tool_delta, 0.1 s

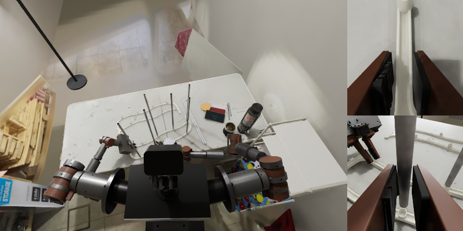R -161 1257 520, -77 36 53, 57 0 82, 12. L -350 1344 537, 53 83 18, 31 1 -95, 15. Camera 1366, -2 85 52, 100 3 0

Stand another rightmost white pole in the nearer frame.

R498499501500500501495 L500500500500500500493
